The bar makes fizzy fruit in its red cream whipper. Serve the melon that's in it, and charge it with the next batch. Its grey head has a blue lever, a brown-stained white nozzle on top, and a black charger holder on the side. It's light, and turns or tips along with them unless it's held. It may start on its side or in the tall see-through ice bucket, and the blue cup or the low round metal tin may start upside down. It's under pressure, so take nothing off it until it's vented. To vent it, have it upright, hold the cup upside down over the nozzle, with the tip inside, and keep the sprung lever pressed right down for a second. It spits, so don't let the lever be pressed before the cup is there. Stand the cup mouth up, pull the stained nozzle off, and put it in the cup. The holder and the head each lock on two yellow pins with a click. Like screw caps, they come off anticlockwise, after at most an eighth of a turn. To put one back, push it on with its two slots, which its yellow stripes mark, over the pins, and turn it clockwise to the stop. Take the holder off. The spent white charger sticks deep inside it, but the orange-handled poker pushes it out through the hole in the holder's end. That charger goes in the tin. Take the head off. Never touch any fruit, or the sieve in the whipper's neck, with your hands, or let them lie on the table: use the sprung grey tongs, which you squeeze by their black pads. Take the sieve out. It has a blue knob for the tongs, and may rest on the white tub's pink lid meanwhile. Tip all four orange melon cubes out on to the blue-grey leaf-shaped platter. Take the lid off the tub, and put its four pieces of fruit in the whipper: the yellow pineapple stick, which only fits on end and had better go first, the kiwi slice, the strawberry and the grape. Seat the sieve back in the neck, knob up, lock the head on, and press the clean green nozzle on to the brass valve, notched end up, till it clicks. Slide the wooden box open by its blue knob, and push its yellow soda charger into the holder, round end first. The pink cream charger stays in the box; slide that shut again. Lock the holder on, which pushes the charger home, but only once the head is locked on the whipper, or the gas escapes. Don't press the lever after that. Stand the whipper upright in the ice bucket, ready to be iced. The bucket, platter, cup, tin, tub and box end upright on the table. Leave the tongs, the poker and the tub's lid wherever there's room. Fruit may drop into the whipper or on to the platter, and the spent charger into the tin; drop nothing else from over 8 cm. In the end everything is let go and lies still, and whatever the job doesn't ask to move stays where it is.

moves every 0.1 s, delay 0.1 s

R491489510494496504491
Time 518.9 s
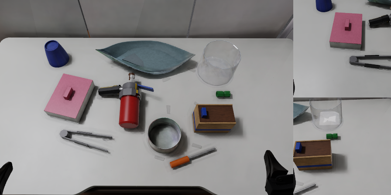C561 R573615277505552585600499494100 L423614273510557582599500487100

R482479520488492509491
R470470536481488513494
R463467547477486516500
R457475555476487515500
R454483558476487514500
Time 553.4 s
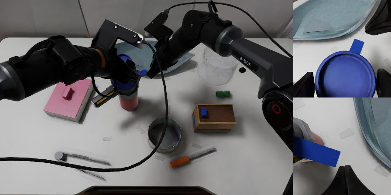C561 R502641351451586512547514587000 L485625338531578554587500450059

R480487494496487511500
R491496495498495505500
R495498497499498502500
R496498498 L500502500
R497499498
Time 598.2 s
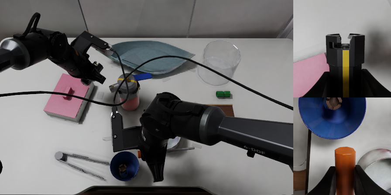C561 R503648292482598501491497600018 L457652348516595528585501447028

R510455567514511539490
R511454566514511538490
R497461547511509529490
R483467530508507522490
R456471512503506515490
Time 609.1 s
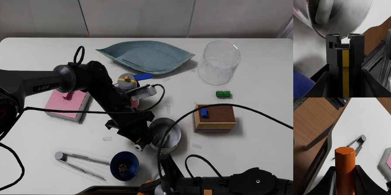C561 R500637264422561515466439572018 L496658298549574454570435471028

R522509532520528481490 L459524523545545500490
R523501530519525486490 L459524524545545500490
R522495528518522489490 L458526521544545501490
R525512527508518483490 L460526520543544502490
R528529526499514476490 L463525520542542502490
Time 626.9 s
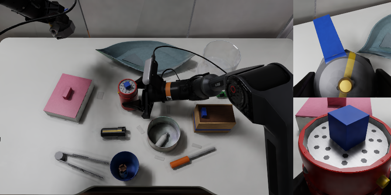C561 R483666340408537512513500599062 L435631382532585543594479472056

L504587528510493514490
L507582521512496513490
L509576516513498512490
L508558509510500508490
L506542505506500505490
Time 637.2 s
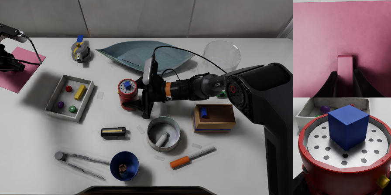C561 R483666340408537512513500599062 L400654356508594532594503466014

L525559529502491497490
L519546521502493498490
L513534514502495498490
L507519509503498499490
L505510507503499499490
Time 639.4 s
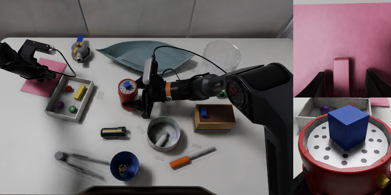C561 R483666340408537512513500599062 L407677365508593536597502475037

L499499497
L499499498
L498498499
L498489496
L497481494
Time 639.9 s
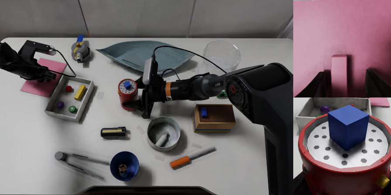C561 R483666340408537512513500599062 L408677364508594534596501474037

L499473486499497498524
L502470480496494497524
L512472463489484493513
L522476450483475490500
L530479439478469487500
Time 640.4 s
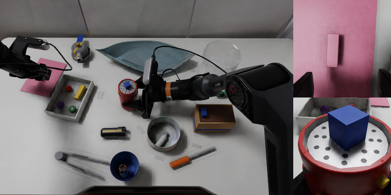C561 R483666340408537512513500599062 L410665354509596528599494489061

L537480434476466486500
L538480432475465485500
L539480433475465485500
L539491433475464485500
L541502434474464484500
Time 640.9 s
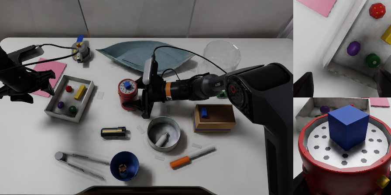C561 R483666340408537512513500599062 L424656328520598503589481540061

L541515434474464484500
L542522435475464484500
L542526436475464484500
L541527440476463485500
L536525448479466487500
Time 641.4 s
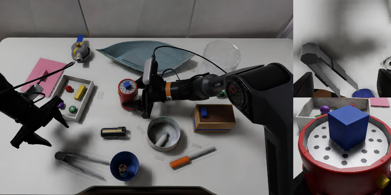C561 R483666340408537512513500599062 L440664299544588483554489583061

L532523454481468489500
L520516473488479493500
L510509489495489497500
L503504500500496500500
L500504500
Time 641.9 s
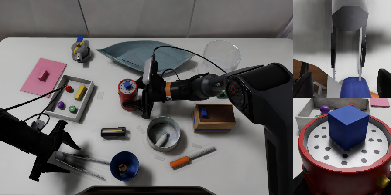C561 R483666340408537512513500599062 L448669288557580484528499596061

L500503499
L501503499
L501502499
L501502499
hold
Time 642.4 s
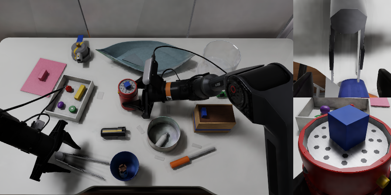C561 R483666340408537512513500599062 L448669288557581484528499596061

hold
hold
hold
L504506499
L509512499
L513517499
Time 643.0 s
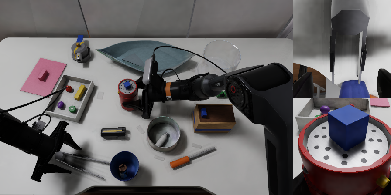C561 R483666340408537512513500599062 L450671288557581484528499596061

L515519500
L512516500
L509512500
L505506500
L502502500
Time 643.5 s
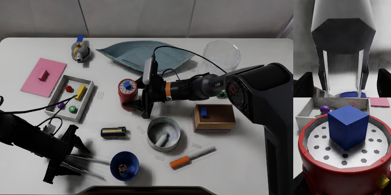C561 R483666340408537512513500599062 L454677288557581484528499596061

hold
hold
L500500500500500499471
L500500500500500499471
L500500500500500499483
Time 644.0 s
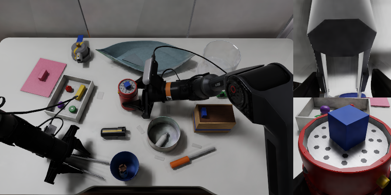C561 R483666340408537512513500599062 L454677287557581484528499596035

hold
hold
hold
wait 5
L500492500
L500484500
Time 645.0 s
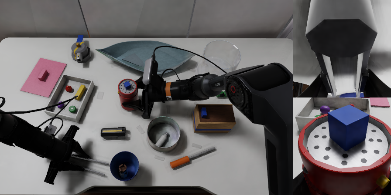C561 R483666340408537512513500599062 L454677287557580484528499596034

L502477504502502499500
L503473506504505498500
L510472522514516494500
L516471541525526490500
L522467554536536487500
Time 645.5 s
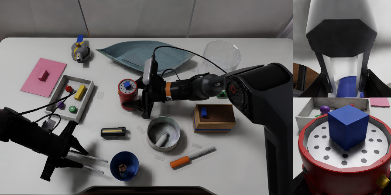C561 R483666340408537512513500599062 L456669292560579486538488592034

L525464556541541486500
L526461552543543487500
L526459549543543488500
L526457544543543489500
L526455541543543490500
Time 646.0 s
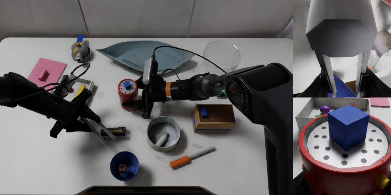C561 R483666340408537512513500599062 L465655314568573494569439538034

L526453536544543491500
L525452532544543491500
L525451528545543492500
L524450525545542492500
L523449521545541493500
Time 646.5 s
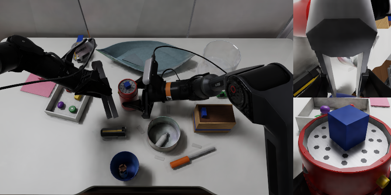C561 R483666340408537512513500599062 L474637329574567495559431458034

L521449518545540493500
L519461513540535494500
L516472509534530495500
L517490509534530495500
L519503510537533494500
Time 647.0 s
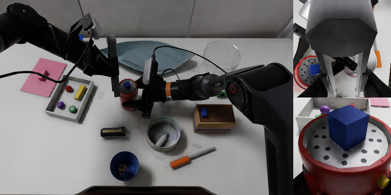C561 R483666340408537512513500599062 L480625335577564493523463410034

L520509511538533493500
L521508511537531492500
L516501508526520493500
L511494505515511496500
L507492504507503498500
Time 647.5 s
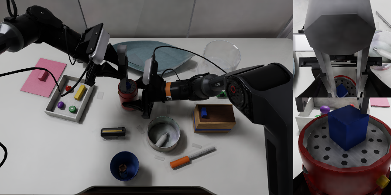C561 R483666340408537512513500599062 L485631338578561489486500401034

L505492503504501499500
L505492502503501499500
L505492502503500499500
L504493502
L503495502
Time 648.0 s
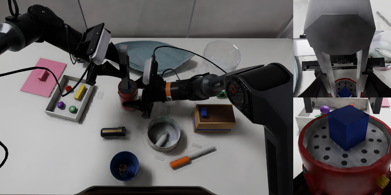C561 R483666340408537512513500599062 L486631338578561489485501401034

L502495502
L501496502
L500497501
L500498501
hold
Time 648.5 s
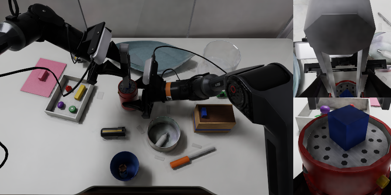C561 R483666340408537512513500599062 L487630339579561490485503401034

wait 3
L498499499500501499500
L497499499500502498500
L497505499
L497512499
L498516498
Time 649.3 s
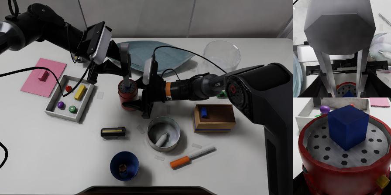C561 R483666340408537512513500599062 L487629339580560490484506402034

L497520498
L496519498497499501500
L496515499497499501500
L496511499497499501500
L497509499497499500500
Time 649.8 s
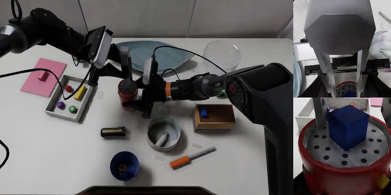C561 R483666340408537512513500599062 L487632339580559490483507402034

L497509499497499500500
L496510499496499501500
L496508499497500501500
L497505499
L498503498
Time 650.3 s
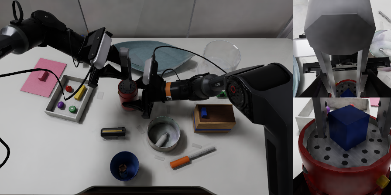C561 R483666340408537512513500599062 L487634339580559490484505401034

L499501498
L500501498
hold
L500500498500500500488
L500500498500500500488
L500500499500500500491
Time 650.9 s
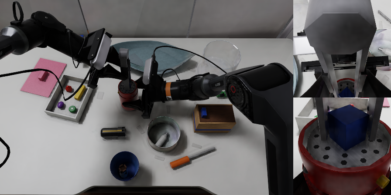C561 R483666340408537512513500599062 L487634339580559489484504401030

L500500500500500500492
L500500500500500500492
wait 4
L500492500
L500484500
L500476499
L500470499
L500474499
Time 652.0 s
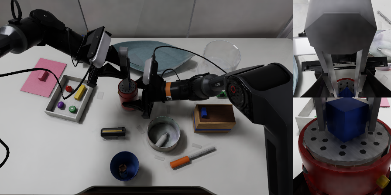C561 R483666340408537512513500599062 L486631339579560489484503401030

L500482500
L501489502
L501491502
L501491503
L501491503
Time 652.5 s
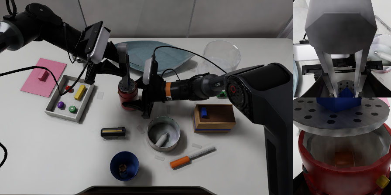C561 R483666340408537512513500599062 L486628338580559488484502401030

L501492502
L501495501
L500497500
hold
hold
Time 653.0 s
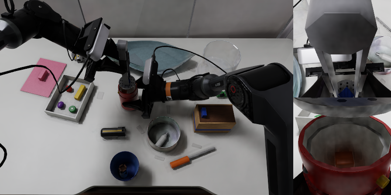C561 R483666340408537512513500599062 L486626339580559489484504401030

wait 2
L482498508497491509490
L464495516494482518490
L443491527493469524490
L430489535494461527490
L424492540499456521490
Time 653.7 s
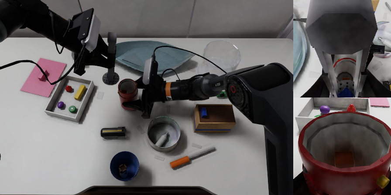C561 R483666340408537512513500599062 L472623344566575502509495401030

L421496543504454515490
L419498540509454509490
L418501535511455507490
L416498528513457505490
L415495523515458505490
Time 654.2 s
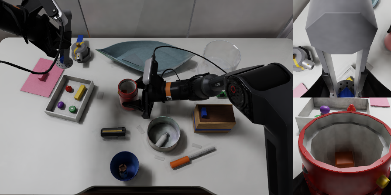C561 R483666340408537512513500599062 L439620357539582542565508424030

L413490515517460504490
L413487510519461505490
L416494505518464506490
L419503503516466507490
L430525505513472509490
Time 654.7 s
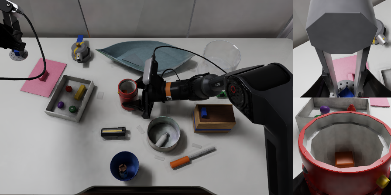C561 R483666340408537512513500599062 L406618359503571570592524471030

L440542507511477510490
L466554508511485507490
L485540507508493504490
L497520506506498502490
L500503506504500501490
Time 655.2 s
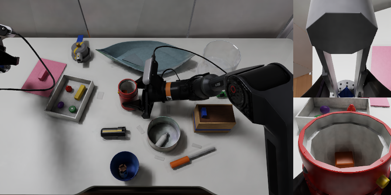C561 R483666340408537512513500599062 L392634359483564575594533493030

L501498505504500501490
L501500504
L501500504
L502502503
L502503501
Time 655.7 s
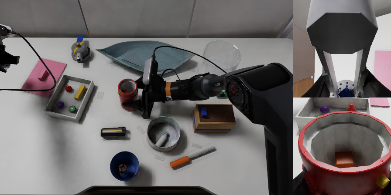C561 R483666340408537512513500599062 L392633361482562577594534494030

L502503500
hold
hold
hold
L512512496500502497490
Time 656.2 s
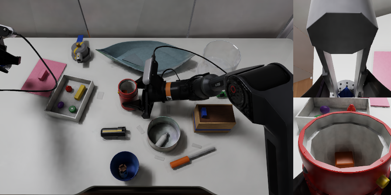C561 R483666340408537512513500599062 L392633361483562577594534494030

L511512496500504495490
L514516496501505494490
L514515495500508492490
L525527490500512486490
L534539485500514481490
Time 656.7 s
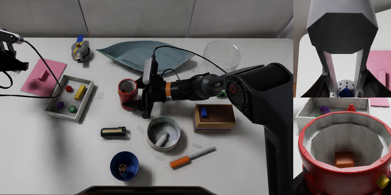C561 R483666340408537512513500599062 L399640359494562579596525487030

L537543484500513480490
L534539485501511482490
L519522492502507489490
L507509497502503495490
L498500500
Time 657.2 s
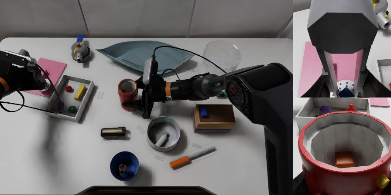C561 R483666340408537512513500599062 L412654354520560577596504472030

L496499500
L495500500
L495500499
L496500499
L498500500
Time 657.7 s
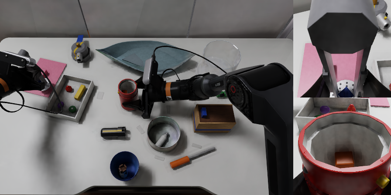C561 R483666340408537512513500599062 L411653354519560578596504473030

hold
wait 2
R500489499 L498506500
R500479499 L496512500
R499460502501501499490 L496515500
R498443506503500499490 L498514500
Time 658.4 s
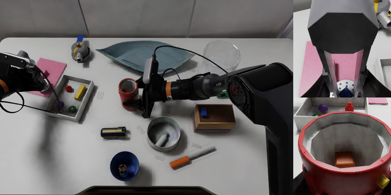C561 R485666340410542514516502599062 L410656354519560578596504473030

R496420511506501499490 L500509500
R493403515508502500490 L500504500
R494395519511505501490 L500502500500500500514
R495395518513506502490 L501502499500500500505
R497408530520510501490 L501502499
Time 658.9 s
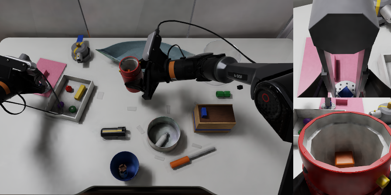C561 R488641348416548525526495596062 L410658354519559578596504473039

R499420543527513499490 L501501499500500499493
R506433558534517494490
R513439567537520490490 L501500499
R523443567535522483490 L501489499
R530448564532524479490 L501477499
